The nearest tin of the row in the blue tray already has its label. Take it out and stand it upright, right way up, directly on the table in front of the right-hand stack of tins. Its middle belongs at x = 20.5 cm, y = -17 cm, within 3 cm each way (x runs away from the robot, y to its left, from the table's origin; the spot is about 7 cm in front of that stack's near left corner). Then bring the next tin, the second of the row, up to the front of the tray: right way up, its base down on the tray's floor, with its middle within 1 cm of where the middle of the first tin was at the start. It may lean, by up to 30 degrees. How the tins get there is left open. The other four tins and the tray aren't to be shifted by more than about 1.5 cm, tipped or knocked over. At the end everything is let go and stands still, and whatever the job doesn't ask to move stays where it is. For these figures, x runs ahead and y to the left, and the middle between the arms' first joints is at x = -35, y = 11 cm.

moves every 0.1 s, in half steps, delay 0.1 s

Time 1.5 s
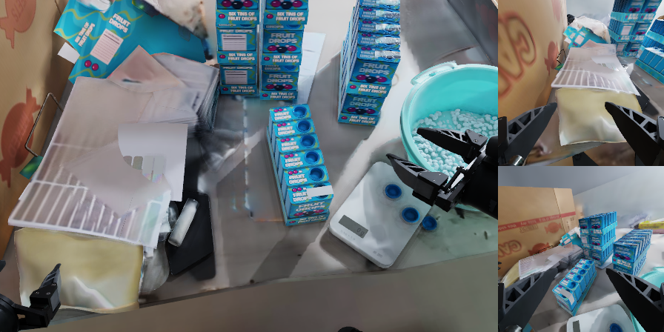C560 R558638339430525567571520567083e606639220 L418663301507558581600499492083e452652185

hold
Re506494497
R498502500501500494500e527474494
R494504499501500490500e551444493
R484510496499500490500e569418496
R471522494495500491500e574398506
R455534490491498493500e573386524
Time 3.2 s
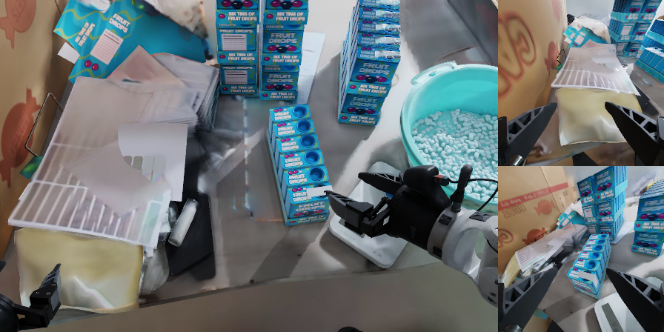C560 R539657332436543563576532556083e629596240 L418663301507558581600499492083e452652185

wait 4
R496498501e499498506
R487496506498502500500e499492520
R476494513496502501500e498486542
R461490517494500503500e494478560
R455494520492502501500e487470577
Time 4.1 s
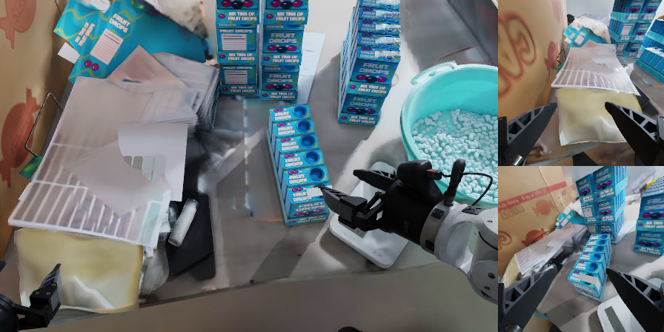C560 R536657334436545563577535554083e629594246 L418663301507558581600499492083e452652185

R451498521488504496500e480462588
R447508515485504494500e470454597
R451510515485506490500e458444599
R460518513484508484500e446438597
R467524505485510480500e434434594
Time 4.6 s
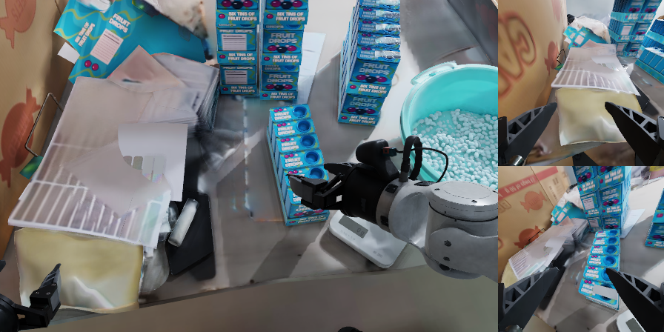C560 R524658339442556559581537545083e621583269 L418663301507558581600499492083e452652185

R480530501485512476500e426432584
R492532497486514472500e419432573
R505530495488516468500e414436563
R515526492491516466500e414440551
R523520493492514469500e416446537
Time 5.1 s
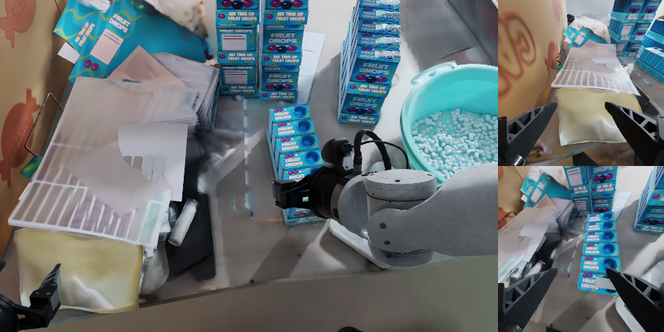C560 R521666338466575557594522528083e602567288 L418663301507558581600499492083e452652185

R529512496496514471500e426452526
R529508496500512474500e437462517
R523504495499508480500e452474511
R514502498500506488500e473484504
R508498503e490494503
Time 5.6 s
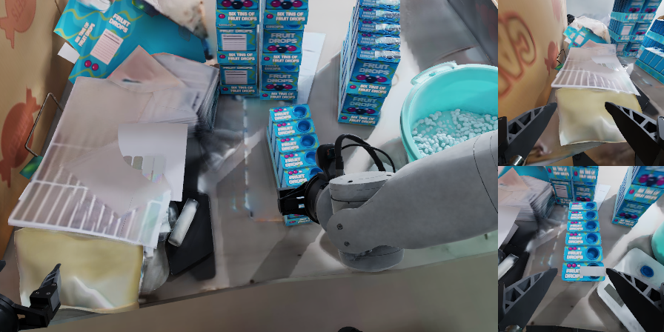C560 R527669336489582556598501517083e586557294 L418663301507558581600499492083e452652185

hold
hold
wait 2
R500506502
R499512504
R500518502
